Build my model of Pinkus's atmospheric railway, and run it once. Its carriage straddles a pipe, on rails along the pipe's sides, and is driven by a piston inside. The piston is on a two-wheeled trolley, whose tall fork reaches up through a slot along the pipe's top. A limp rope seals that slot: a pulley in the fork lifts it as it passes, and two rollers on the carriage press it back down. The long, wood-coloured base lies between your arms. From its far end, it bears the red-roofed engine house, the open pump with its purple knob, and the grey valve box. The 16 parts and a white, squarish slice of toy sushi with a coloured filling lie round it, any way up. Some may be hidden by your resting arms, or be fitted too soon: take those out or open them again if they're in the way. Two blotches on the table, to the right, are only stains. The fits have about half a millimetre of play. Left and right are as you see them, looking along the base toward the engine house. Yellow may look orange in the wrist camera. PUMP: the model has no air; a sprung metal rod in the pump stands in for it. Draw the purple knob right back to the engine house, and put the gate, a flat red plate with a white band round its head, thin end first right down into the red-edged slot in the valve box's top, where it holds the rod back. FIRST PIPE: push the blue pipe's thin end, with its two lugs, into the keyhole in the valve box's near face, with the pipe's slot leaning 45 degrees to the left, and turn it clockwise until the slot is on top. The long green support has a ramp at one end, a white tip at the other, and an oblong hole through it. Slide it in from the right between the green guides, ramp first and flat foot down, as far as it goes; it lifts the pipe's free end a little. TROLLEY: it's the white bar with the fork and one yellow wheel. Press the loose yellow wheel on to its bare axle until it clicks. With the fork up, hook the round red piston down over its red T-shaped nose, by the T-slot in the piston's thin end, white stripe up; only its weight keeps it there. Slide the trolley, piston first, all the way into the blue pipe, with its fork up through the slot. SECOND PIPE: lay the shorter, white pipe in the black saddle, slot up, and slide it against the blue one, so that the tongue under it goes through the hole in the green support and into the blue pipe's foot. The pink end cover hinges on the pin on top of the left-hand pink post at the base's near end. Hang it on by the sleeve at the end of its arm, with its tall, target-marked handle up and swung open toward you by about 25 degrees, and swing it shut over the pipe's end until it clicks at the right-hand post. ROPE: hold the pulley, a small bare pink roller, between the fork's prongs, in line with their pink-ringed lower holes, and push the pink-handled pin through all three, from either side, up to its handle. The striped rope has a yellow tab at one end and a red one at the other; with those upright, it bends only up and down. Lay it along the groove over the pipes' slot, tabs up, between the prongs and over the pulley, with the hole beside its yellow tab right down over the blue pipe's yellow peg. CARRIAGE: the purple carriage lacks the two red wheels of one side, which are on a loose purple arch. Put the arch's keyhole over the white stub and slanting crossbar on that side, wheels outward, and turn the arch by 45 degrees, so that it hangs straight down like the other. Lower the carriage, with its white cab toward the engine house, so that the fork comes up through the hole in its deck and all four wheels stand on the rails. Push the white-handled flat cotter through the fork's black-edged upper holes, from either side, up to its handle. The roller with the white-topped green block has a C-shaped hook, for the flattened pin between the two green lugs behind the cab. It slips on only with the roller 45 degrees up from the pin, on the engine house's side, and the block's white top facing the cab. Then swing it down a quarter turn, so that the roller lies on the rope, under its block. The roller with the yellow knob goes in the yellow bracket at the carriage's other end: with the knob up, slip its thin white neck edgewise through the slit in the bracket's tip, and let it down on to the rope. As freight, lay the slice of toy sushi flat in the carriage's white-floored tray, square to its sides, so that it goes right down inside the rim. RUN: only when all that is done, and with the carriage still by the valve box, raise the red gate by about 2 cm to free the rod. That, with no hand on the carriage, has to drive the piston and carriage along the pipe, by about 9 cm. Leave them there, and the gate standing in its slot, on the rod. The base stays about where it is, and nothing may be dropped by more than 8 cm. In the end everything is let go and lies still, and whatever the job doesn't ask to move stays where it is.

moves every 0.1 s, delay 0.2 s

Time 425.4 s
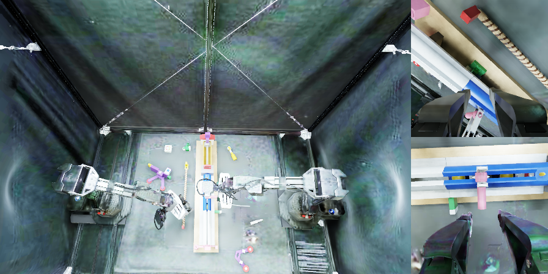C563 R520771311471596500500500600030 L488781298556583494555458428026

L495504482488487514500
L496503483489486514500
L496503483489486514500
L495503483490487514500
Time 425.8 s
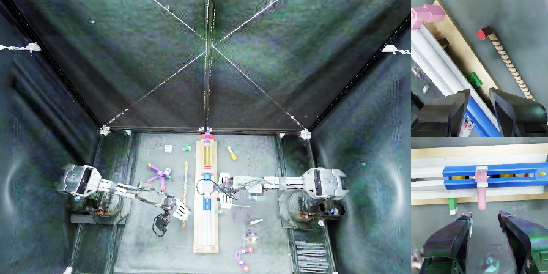C563 R520771311471596500500500600030 L485782294543590491573459445026

L495503483490487514500
L496503483490487515500
L496502484491486515500
L496502484492486516500
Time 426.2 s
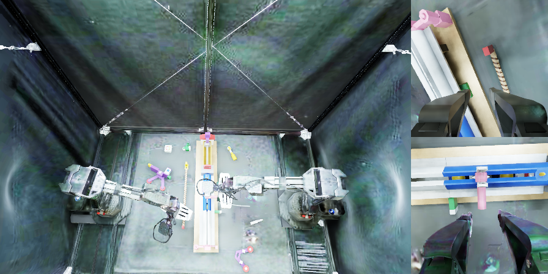C563 R520771311471596500500500600030 L482784289529595486588468464026

L498501488495492510500
L498501488495493509500
L498501488495493509500
L498501488495492511500
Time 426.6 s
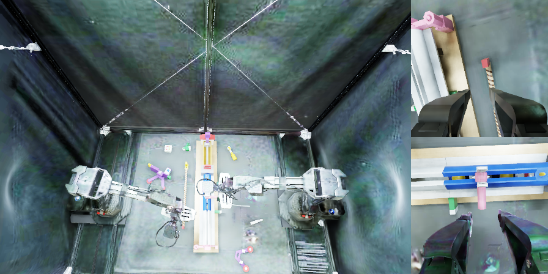C563 R520771311471596500500500600030 L480785286516597481596480480026

L498501488496492511500
L498500489496492511500
L498501489496492511500
L499500491497495507500
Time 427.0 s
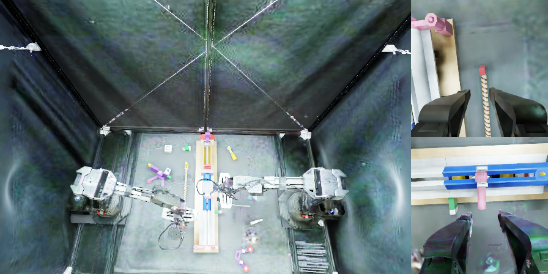C563 R520771311471596500500500600030 L478785283506597478599492492026

L502499493498498503500
L503499495
L503498496
L503498497
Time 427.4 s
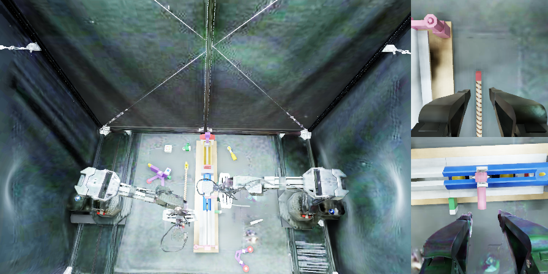C563 R520771311471596500500500600030 L477786282500597475600500497026

L503498497
L502499497
L501499498
hold
